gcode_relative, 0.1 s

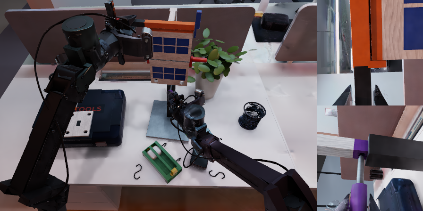R 499 -1 237, 90 42 -9, -1 -19 -98, 16. L 512 100 520, 90 -43 -1, -1 0 -100, 15. Camera 4 -4 815, 61 6 -79, 5 -100 -3

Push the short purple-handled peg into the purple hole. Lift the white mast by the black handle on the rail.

T1 G91 G1 X1.6 Y-0.6 Z0.0 A0.0 B0.0 C0.0 S0.0
T2 G91 G1 X0.0 Y0.0 Z0.0 A0.0 B0.0 C0.0 S0.0
